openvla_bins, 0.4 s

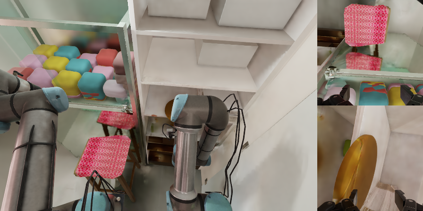R 160 82 1026, 15 -55 83, -15 -84 -53, 68. L -475 -13 665, -1 23 97, -100 -3 0, 87. Camera 917, 2 -64 -77

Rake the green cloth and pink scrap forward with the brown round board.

127 140 122 139 117 137 178 128 128 128 128 128 128 254
